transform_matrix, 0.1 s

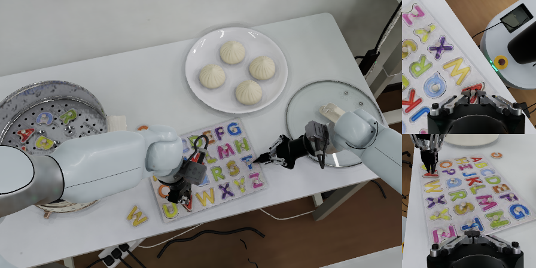R 462 -220 14, 18 69 -70, 97 -24 1, 0. L 404 -9 24, -13 -12 -98, -82 57 4, 8. Camera 118 33 1071, 40 -11 -91, -26 -96 0
right matrix: 0.165 0.971 0.176 0.462 0.678 -0.241 0.694 -0.220 0.716 0.005 -0.698 0.014; gripper: 0.000
left matrix: -0.560 -0.818 -0.132 0.404 -0.809 0.574 -0.125 -0.009 0.178 0.037 -0.983 0.024; gripper: 0.008

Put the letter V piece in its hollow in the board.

right matrix: 0.169 0.970 0.174 0.461 0.682 -0.243 0.690 -0.221 0.712 0.002 -0.703 0.011
left matrix: -0.561 -0.819 -0.123 0.402 -0.810 0.574 -0.123 -0.007 0.171 0.031 -0.985 0.022; gripper: 0.000
